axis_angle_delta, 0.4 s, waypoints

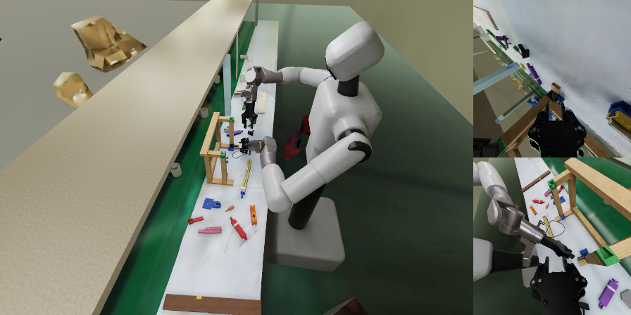R 379 -147 195, -1 69 -72, 89 -32 -33, 34. L 417 -126 65, 52 -60 -61, -2 70 -71, 28. Camera 303 798 906, 10 -70 -71, -99 -15 0

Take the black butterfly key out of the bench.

right position: 0.0 0.0 0.0; rotation: -0.68 -0.67 0.28 0.1; gripper: 3.5
left position: 2.1 -2.8 -3.0; rotation: 0.63 -0.49 -0.60 0.9; gripper: 2.8
